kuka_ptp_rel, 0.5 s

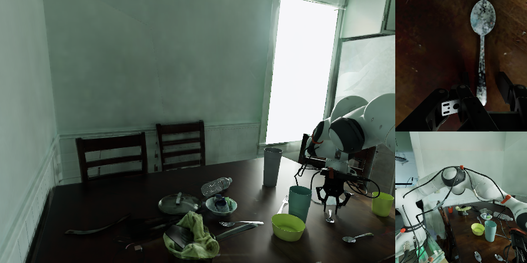R joints -42 65 -31 -69 36 105 1, 566 322 13, -36 -7 -93, -18 98 0, 40. Camera -563 163 573, 75 62 -22, 64 -77 2

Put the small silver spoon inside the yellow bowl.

PTP_REL {A1 0.03, A2 -0.14, A3 0.11, A4 -0.24, A5 -0.13, A6 0.20, A7 -0.03}
GRIP(0.0)
